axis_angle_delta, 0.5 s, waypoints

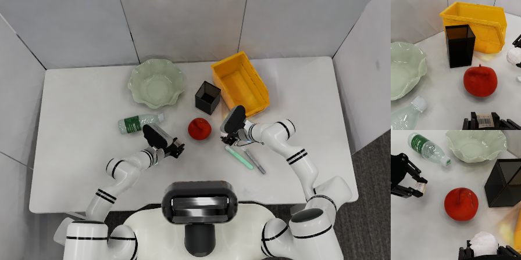R 387 -117 74, 31 37 -88, 82 -58 5, 36. L 359 66 64, 47 -46 -75, -70 -71 0, 29. Camera -37 1 1313, 34 0 -94, -4 -100 -1

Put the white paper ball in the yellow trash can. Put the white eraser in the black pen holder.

right position: 8.0 -9.1 5.1; rotation: -0.47 -0.22 -0.85 19.6; gripper: 0.0
left position: 10.4 -6.9 7.6; rotation: 0.20 0.23 0.95 6.0; gripper: 0.0
